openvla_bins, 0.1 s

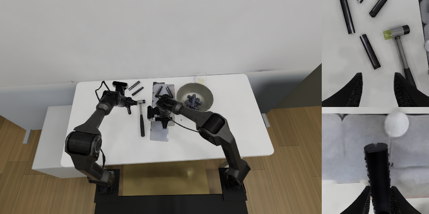R 19 66 1040, 1 41 91, 2 -91 41, 21. L -193 -25 998, 8 8 99, 99 13 -9, 40. Camera 1007, -1 -49 -87

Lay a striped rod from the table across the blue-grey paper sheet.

129 132 132 145 136 132 27 135 120 132 128 130 130 115
